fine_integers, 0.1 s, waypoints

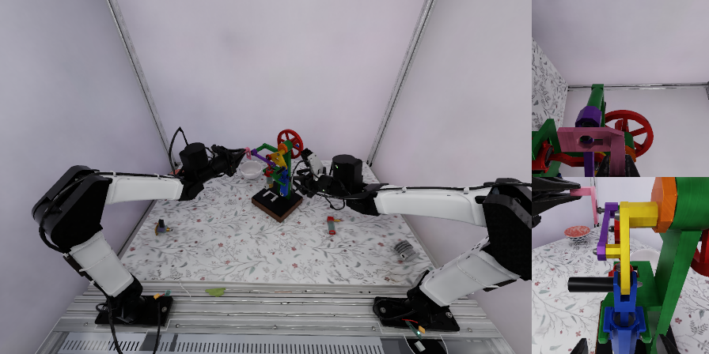R 346 -86 239, 65 72 -25, 74 -67 1, 46. L 427 108 291, 74 -67 1, 0 1 100, 9. Camera -176 4 666, 77 2 -64, 1 -100 -2
34582,-8579,23902,-19696,-8757,-15339,4630,42664,10766,29073,14585,6575,6479,937

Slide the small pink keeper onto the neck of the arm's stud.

34593,-8558,23925,-19602,-8790,-15435,4730,42634,10591,28813,14589,6627,6445,0
